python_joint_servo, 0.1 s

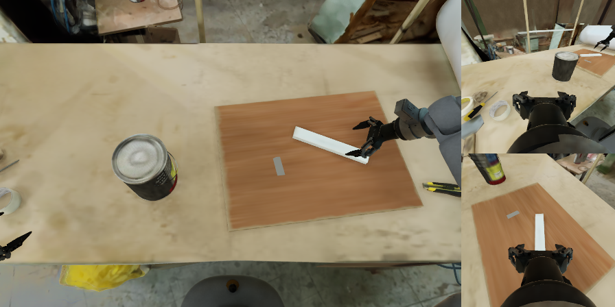R joints -142 -30 94 64 47 -15 -69, 576 -385 91, 21 47 -86, 91 -41 0, 102. L joints 135 -41 -114 -93 -39 24 77, 298 579 170, 71 -41 -57, -49 -87 0, 102. Camera 157 22 912, 42 -1 -91, -1 -100 1
right.servo_j([-2.483, -0.531, 1.640, 1.118, 0.819, -0.267, -1.206])
right.gripper.move(0.102)
left.servo_j([2.353, -0.708, -1.992, -1.616, -0.689, 0.421, 1.350])
left.gripper.move(0.102)

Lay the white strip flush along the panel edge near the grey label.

right.servo_j([-2.490, -0.558, 1.639, 1.095, 0.821, -0.264, -1.211])
